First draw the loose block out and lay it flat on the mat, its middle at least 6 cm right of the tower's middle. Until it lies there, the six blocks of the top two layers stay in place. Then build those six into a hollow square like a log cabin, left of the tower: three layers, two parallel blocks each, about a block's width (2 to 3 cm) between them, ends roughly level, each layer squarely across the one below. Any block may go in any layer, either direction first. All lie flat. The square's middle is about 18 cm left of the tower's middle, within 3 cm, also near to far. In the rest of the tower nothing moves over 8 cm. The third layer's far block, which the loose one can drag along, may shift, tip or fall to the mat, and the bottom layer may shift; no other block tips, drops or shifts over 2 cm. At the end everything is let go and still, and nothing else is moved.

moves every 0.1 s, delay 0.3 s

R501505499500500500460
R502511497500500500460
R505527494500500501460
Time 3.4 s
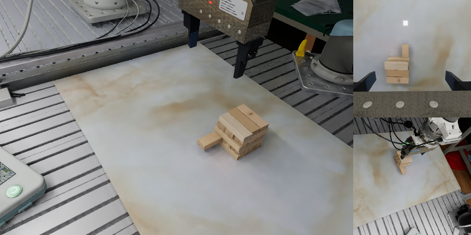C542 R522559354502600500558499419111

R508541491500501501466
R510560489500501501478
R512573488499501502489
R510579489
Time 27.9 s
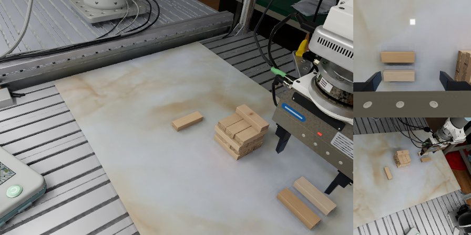C542 R559588326500600500556500417093

R476508574500502500500
R484509551
R489509532
R494506518
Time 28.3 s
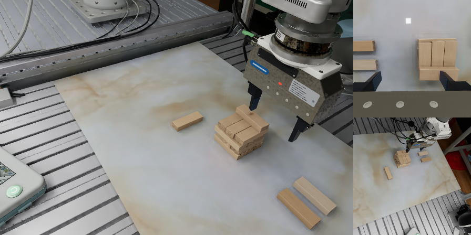C542 R551587349501600500554500416093

R497504510
R498502505
R499501503
R499500502
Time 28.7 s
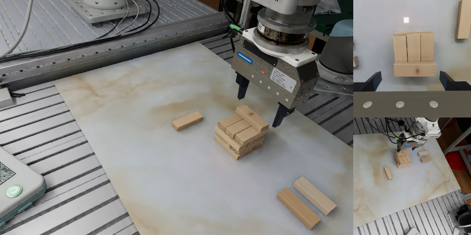C542 R549589357501600500553500416093

hold
hold
hold
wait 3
R500504500
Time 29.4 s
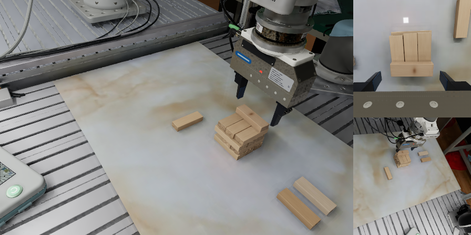C542 R549589358501600500553500415093

R501509500
R501514500
R501518500
R501517500
R500514500
R500510500
R500506500
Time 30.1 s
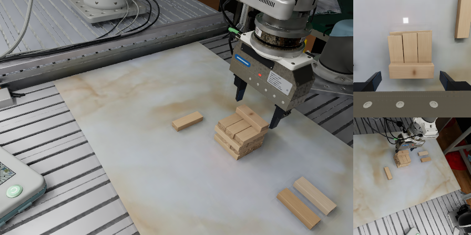C542 R549592358500600500553500415093

R500504500
R500502500
R500501500500500500476
R501500500500500500476
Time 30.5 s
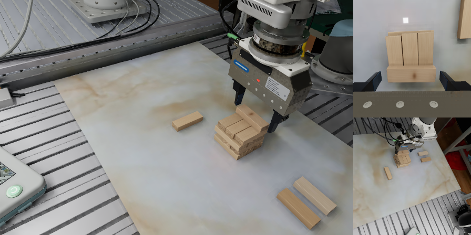C542 R549594358500600500553500415093

R501500500500500500484
R500500500500500500495
R500500500500500500495
R500500500500500500495
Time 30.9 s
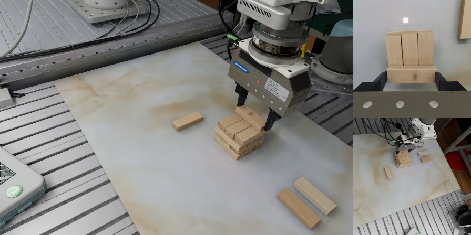C542 R549594358500600500553500415074

R500497500500500500505
R500494500
R500485500
R500477500
R505470488500484501500
R511466477500469501500
R518471460500453501500
R524477448500443500500
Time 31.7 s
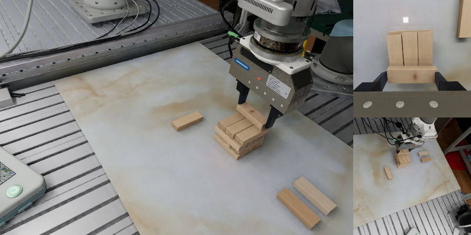C542 R549591358501600500554500416074

R528486440500436500500
R531493435500433500500
R532503433500431500500
R532510433500431500500
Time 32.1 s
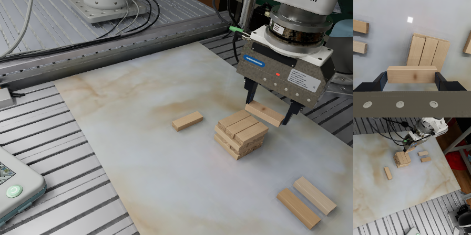C542 R553585348500600500582500443074

R529524439500431500500
R525537445499431500500
R519542459499439500500
R513543472499447500500
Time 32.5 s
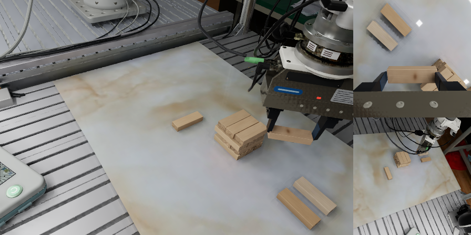C542 R561586332500600501600500496074

R509535483500461500500
R505526491500473500500
R503516495500484500500
R501509497500491500500
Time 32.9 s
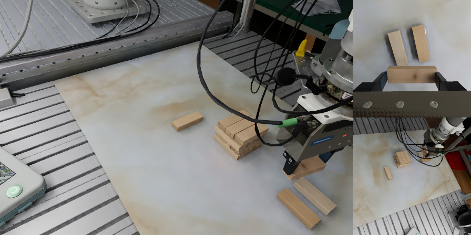C542 R565595323500600500590500544074

R500505499500495500500
R500502499
hold
hold
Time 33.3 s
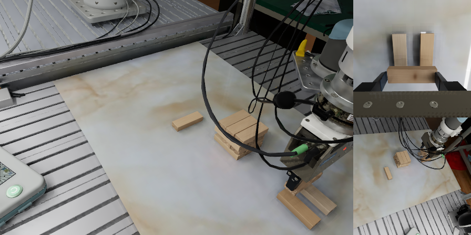C542 R566599322500600500583500555074

hold
R500504499
R500508499
R500513500
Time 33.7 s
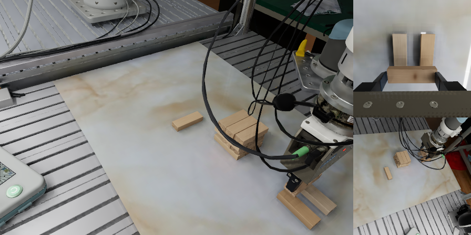C542 R566599322500600500583500556074

R500516500
R500515500
R500512500
R500508500
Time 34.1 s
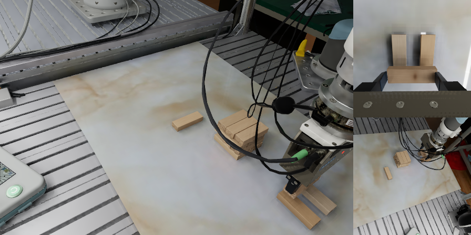C542 R566602322500600500582500557074

R500505500
R500502500500501500519
R500501500500501500519
R500500500500501500515
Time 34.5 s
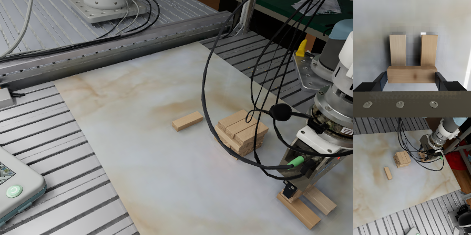C542 R565604322500600500582500557074

hold
hold
hold
R500497500
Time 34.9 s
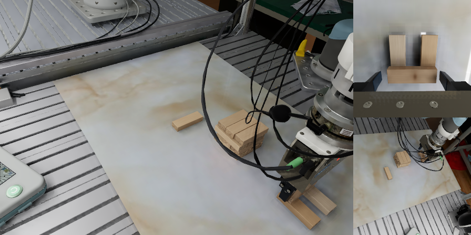C542 R565605322500600500583500556092

R500494500
R500485501
R500477500
R495464506
R491453512
R476455533500498500500
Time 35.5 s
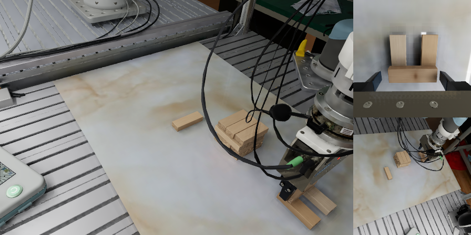C542 R566603322500600500583500556093

R463460552
R451472570
R444483581
R443493583
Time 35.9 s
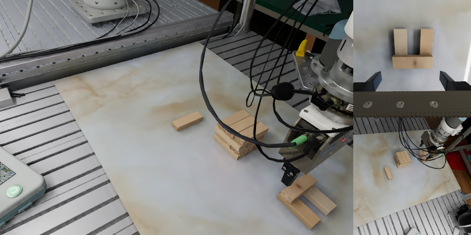C542 R562593326500600500583500556093

R445500582500498500500
R455505568
R464508554
R476509536
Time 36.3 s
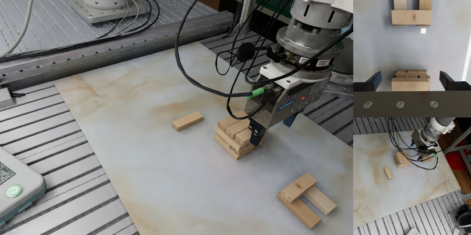C542 R549590345500600500582500557093

R485508523
R491506513
R495503507
R497501504
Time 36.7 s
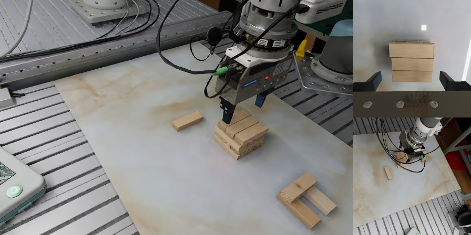C542 R541592357501600500581499558093

R499501502
hold
hold
hold
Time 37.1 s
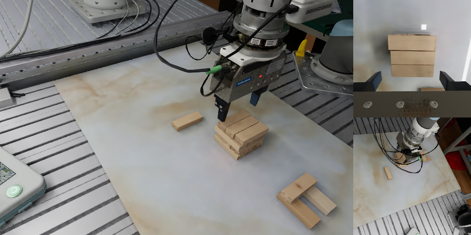C542 R540592359500600500581500558093

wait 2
R500503500
R501508501
R501513501
R501517500
R501516500
R501514500
R501510500
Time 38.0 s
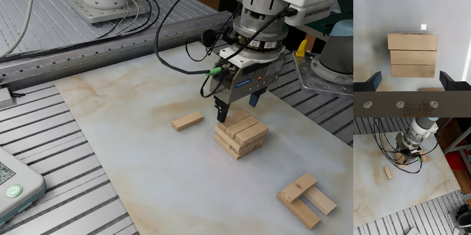C542 R540594359500600500581500558093

R500506500
R500504500
R500503500
R500502500500501500477
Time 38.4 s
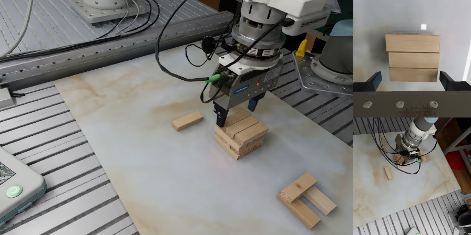C542 R540597359500600500581500558093

R500501500500501500477
R500500500500501500484
R500499500500500500495
R500499500500500500495
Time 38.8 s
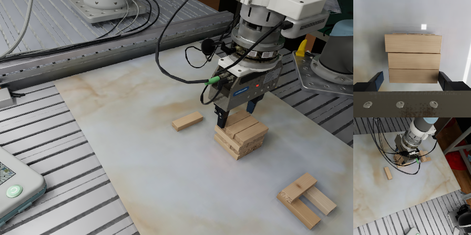C542 R540598359500600500581500558075

R500499500500500500495
R500496500500500500505
R500493500
R500487501
R498480501
R498472502
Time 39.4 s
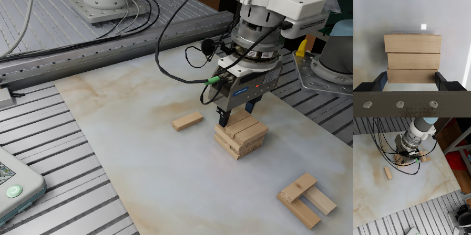C542 R541598359500600500582500558075

R497466503
R507466489
R516468475
R532476452
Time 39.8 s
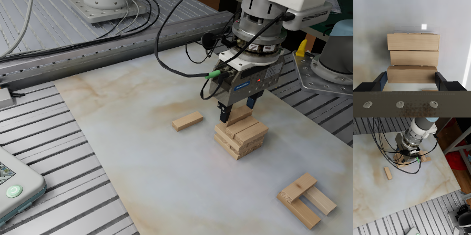C542 R540593360500600500582499558075

R545483434
R554489420
R561494412500501500500
R564500408
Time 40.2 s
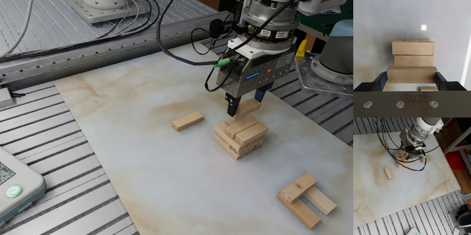C542 R545586353500600500582500558075

R565505407
R559521416
R553535425
R539541445
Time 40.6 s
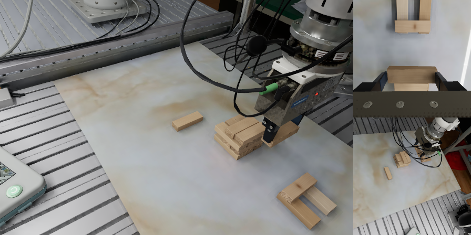C542 R559585331500600500582499557075

R527543462
R516534477
R509526488
R505516494
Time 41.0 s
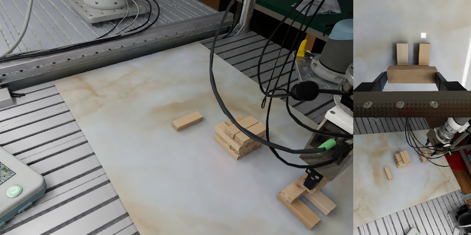C542 R570593315500600500582500557075

R502509497
R501504498
R501502499
hold
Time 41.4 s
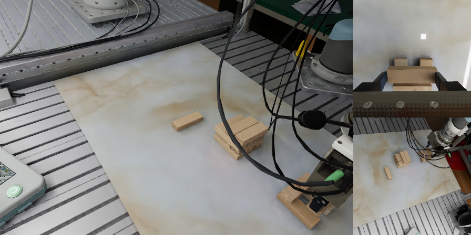C542 R572599312500600500582500557075

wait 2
R501504499
R501508499
R500513499
R500516500
R500514500
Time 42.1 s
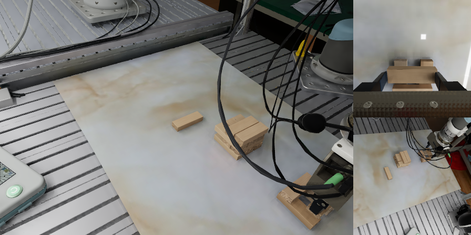C542 R572600312500600500582500557075

R500512500
R500508500
R500505500
R500502500500501500519
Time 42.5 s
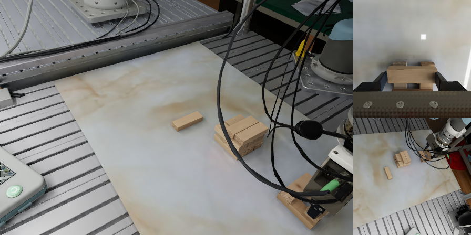C542 R572604312500600500582500557075

R500501500500501500519
R500500500500501500515
hold
hold
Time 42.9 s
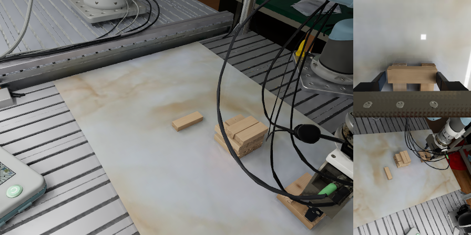C542 R572605312500600500582500557090

hold
R500496500
R500493500
R500485500
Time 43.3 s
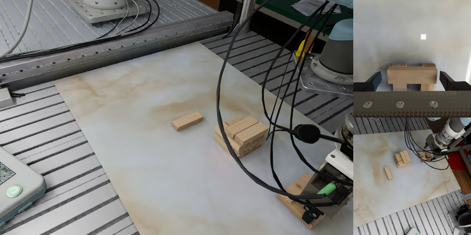C542 R572605312500600500583500556093

R499477500
R494463507
R489451515
R473454538
R459460558
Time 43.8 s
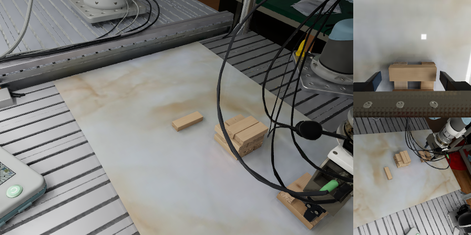C542 R573602312500600500583499556093

R446473576
R439484587
R438493591
R438499591
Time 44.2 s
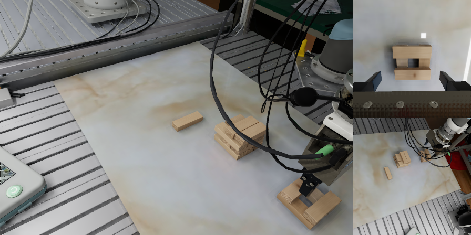C542 R566591321500600500583500556093

R448505577
R458509564
R471509543
R482509528
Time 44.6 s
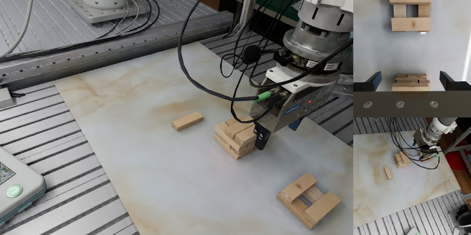C542 R551590343500600500583500556093

R490506516
R495504508
R497502504
R498500502
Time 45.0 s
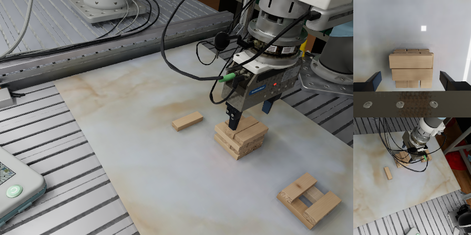C542 R544592353501600500583500556093

R499500502
hold
hold
hold
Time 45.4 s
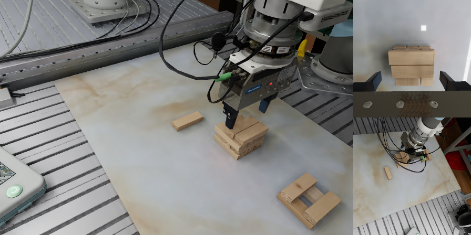C542 R544593354500600500583500556093

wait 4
R500504499
R499509499
R499514499
R500518499
R500517499
R500514500
R500510500
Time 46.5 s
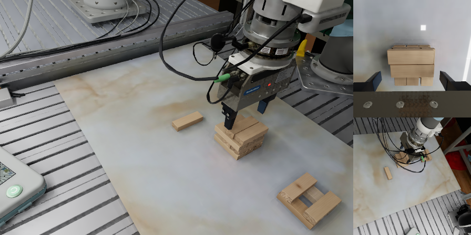C542 R543594354500600500583500556093

R500506500
R500504500
R500503500
R500502500500500500476
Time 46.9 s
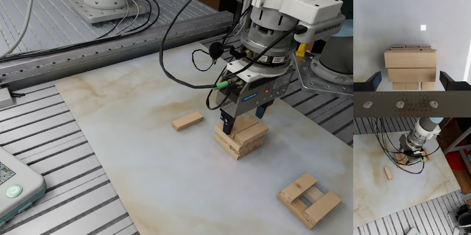C542 R543597354500600500583500556093

R500501500500500500476
R500500500500500500484
R500499500500500500495
R501499500500500500495
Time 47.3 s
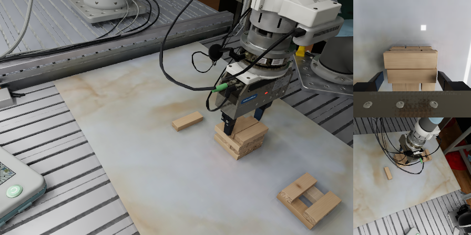C542 R543598354500600500583500556074

R501499500500500500495
R500496500500500500505
R500493500
R500486501
R498480501
R497472502
R497466503
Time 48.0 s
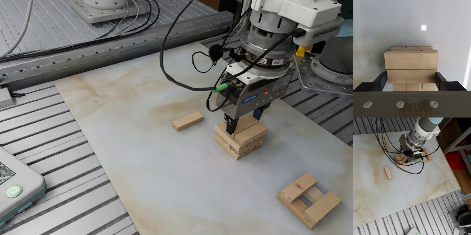C542 R544597354500600500583500556074

R508466491500515500500
R519468479500529500500
R533476465500545500500
R543483454500556500500
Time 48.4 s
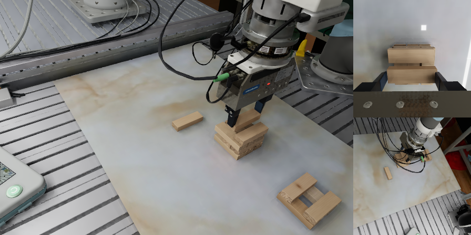C542 R543591354500600500583500556074

R549489447500563500500
R553494443500566500500
R555498441500568500500
R556503440500569500500
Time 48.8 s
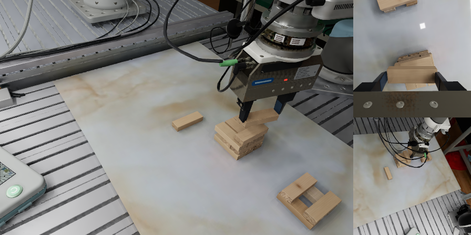C542 R550586347501600500596499527074

R554512442500569500500
R553522444500570500500
R542529455500562501500
R532533465500554501500
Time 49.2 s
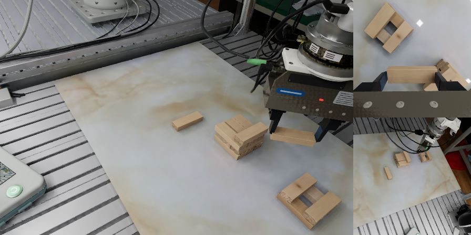C542 R563586333501600500594499467074

R521530478500540500500
R512523487500527500500
R506515493500516500500
R503508496500508500500
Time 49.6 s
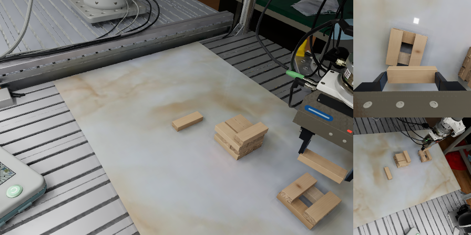C542 R573592322500600500567500426074

R502504498500504500500
R501502499
hold
hold
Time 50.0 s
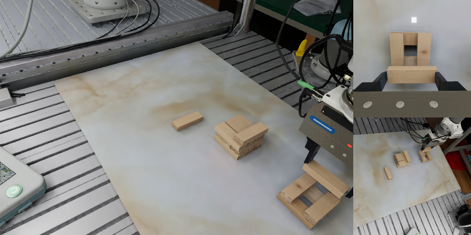C542 R574596321500600500557500418074

hold
hold
hold
R500504499
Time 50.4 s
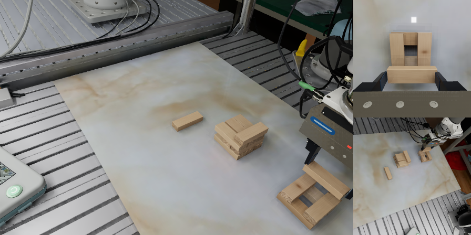C542 R574596321500600500556500417074

R499508499
R499513499
R499516499
R500514500
R500512500
R500508500
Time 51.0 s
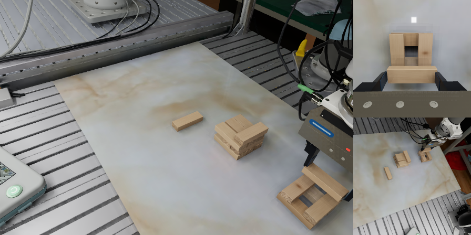C542 R574598320500600500556500417074

R500505500
R500502500500500500519
R500501500500500500519
R500500500500500500515
